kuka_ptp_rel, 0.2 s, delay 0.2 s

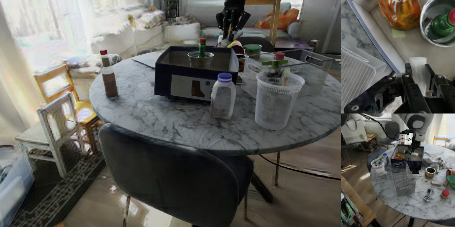R joints -22 39 -1 -75 16 105 70, 663 -209 182, -5 30 -95, 99 -14 -10, 24. Camera 284 565 358, 57 -65 -51, -76 -64 -3

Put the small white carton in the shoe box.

PTP_REL {A1 0.32, A2 2.66, A3 0.04, A4 0.60, A5 -0.01, A6 2.47, A7 -0.33}
GRIP(0.0)
